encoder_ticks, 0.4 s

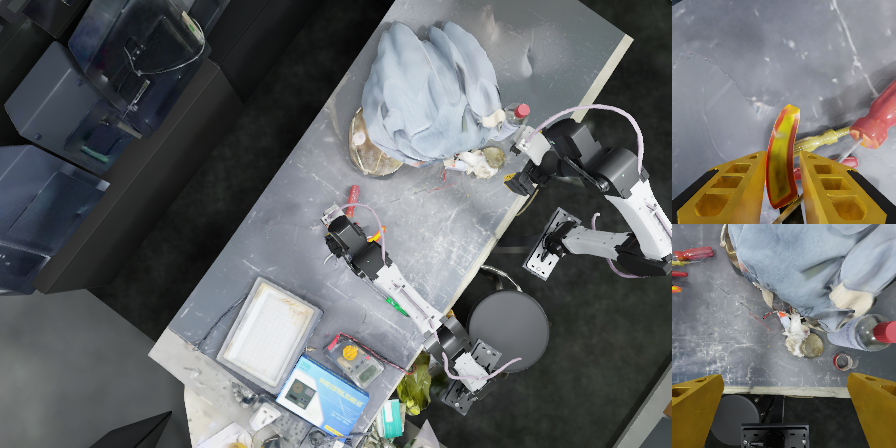R joints -14 78 98 -84 -6 -10, 278 -278 298, 44 1 -90, -2 -100 -2, 94. L joints -15 136 118 -43 -4 9, 559 88 67, 48 -6 -88, -37 -92 -14, 24. Camera 528 134 1356, 3 -5 -100, -85 -53 0
1892,2939,3163,1091,1977,1929,94,1874,3600,3390,1557,2007,2153,24

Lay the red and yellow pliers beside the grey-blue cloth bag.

1892,2939,3163,1091,1977,1929,94,1806,3524,3326,1401,2205,2551,0
